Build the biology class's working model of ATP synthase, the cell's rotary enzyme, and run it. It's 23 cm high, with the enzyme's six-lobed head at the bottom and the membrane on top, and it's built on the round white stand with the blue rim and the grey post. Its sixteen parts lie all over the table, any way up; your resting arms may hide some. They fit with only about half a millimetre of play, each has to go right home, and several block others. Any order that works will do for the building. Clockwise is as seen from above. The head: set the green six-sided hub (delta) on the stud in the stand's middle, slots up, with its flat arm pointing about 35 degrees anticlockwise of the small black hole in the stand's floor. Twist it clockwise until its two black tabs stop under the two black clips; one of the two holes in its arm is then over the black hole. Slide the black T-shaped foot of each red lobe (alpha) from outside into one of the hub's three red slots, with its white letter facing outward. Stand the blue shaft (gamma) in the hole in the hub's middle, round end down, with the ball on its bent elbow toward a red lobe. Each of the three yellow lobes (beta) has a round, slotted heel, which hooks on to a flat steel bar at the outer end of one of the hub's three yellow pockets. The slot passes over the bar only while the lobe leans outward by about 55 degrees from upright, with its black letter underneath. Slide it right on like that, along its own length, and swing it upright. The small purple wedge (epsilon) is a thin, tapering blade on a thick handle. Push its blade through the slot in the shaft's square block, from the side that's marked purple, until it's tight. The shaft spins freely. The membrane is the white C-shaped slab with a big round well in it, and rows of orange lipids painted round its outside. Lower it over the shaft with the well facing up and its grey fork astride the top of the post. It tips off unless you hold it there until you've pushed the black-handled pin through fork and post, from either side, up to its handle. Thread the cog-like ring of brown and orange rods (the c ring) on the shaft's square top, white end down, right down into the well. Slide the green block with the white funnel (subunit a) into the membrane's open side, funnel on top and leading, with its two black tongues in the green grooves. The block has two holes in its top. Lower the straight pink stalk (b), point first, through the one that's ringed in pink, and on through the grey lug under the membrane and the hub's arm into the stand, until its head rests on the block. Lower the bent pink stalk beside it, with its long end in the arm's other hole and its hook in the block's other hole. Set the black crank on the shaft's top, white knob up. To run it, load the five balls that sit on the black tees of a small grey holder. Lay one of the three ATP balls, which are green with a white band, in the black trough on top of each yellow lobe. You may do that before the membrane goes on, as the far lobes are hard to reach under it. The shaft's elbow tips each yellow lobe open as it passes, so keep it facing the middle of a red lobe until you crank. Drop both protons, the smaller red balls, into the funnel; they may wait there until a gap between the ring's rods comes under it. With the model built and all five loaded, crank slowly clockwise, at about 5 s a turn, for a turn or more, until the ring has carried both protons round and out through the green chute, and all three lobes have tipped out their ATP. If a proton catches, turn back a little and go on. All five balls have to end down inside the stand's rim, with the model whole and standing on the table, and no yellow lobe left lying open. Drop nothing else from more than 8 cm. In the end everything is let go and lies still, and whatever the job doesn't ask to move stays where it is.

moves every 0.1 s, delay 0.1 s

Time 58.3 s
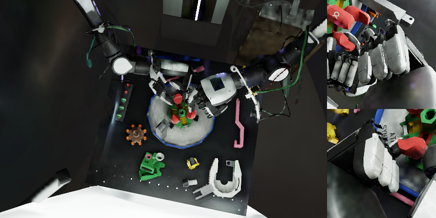C575 R513784332519578440405500469026 L534768324466593510411471465090

R503500492
R503500492
R503500492
R502500494
R501500497
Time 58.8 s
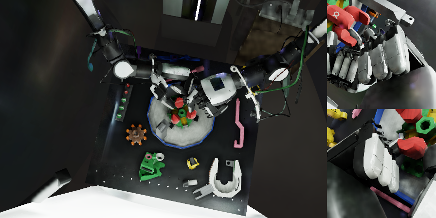C575 R514784329519578440405500469026 L534768324466593510411471465090

R500500500
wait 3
R499500499500500500517
R499500499500500500517
R500500499500500500514
R500500500500500500508
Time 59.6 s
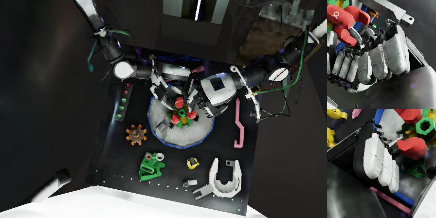C575 R514784329519578440405500469030 L534768324466593510411471465090

R500500500500500500506
R500500500500500500505
R500500500500500500505
R500500500500500500505
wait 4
R499498504 L508501503496507500460
R497497507 L516502506492514499460
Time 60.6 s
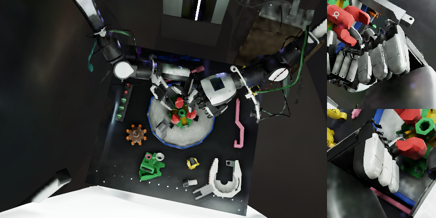C575 R514784329519578440405499469033 L534768324465593509410470467086

R495493515 L529506510487525498460
R493490520 L541507509483531497477
R491475520500502498500 L547507510481535496489
R489463517500504496500 L547506510480536496500
R482454497497511494500 L545506511481536497500
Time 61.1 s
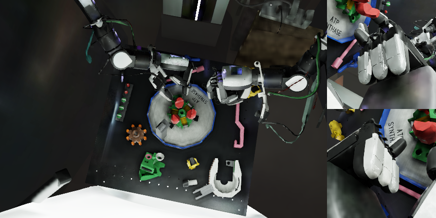C575 R513779336520578441405501469033 L547771331471596500407472523043

R475451479494517493500 L544506512482535497500
R466456464493523494500 L543507513482535497500
R460460458493526494500 L541507514483535497500
R455468458495527495500 L532506511487528497500
R453474460497527495500 L525504508490521498500
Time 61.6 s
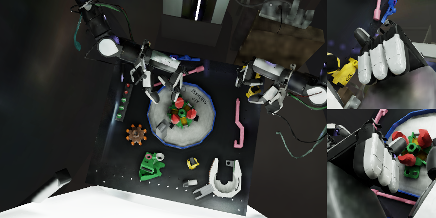C575 R499758322506570428401511503033 L569774339472595485443496582043

R450480465499526496500 L511501503495511500500
R449483469500525497500 L503499501499503500500
R443485474502526497500 L498499499
R438486477503527496500
R432488484505529496500
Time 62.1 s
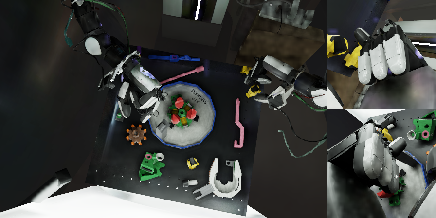C575 R479751309483570431410516540033 L573775339471594483451500587043

R430491489507529495500
R429496499510529493500
R429499506512529492500
R431514526521529490500
R435525541529528487500
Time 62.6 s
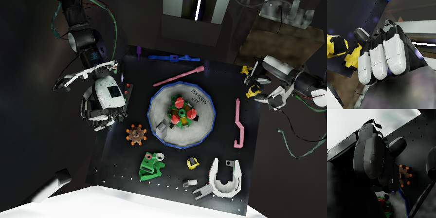C575 R445751309463585462444512582033 L572775339470594483451500587043

R453518545527522480500
R472508544522518469500
R497498546518509461500
R512493548517502459500
R527478542510494457500
